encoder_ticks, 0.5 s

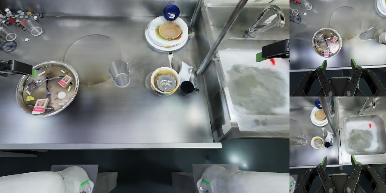R joints -3 -63 -8 -161 -4 125 -5, 343 -362 379, 47 1 -89, -2 -100 -2, 88. L joints 7 -54 13 -165 4 132 17, 348 403 302, 38 -1 -92, -4 -100 0, 88. Camera 74 3 699, 43 -1 -90, -1 -100 0
2016,1326,1956,217,2004,3467,1992,88,2133,1433,2192,169,2099,3555,2243,88

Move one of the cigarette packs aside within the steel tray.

2016,1326,1956,217,2004,3467,1992,88,2148,1576,2256,157,2138,3663,2317,88
